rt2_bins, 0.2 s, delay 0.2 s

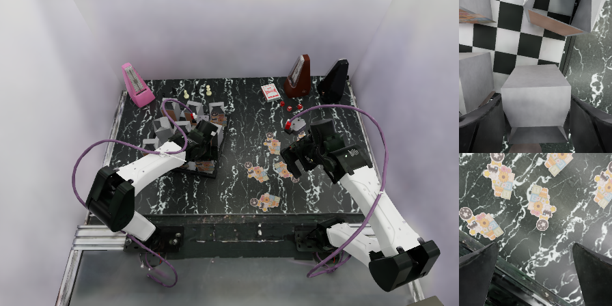R 230 -205 200, 52 34 -78, 61 -79 7, 88. L 308 125 105, 57 0 -82, 0 -100 0, 62. Camera -157 -3 956, 48 3 -88, 0 -100 -3

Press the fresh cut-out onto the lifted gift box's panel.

0 128 128 128 128 128 128 0 128 128 127 129 127 128 87
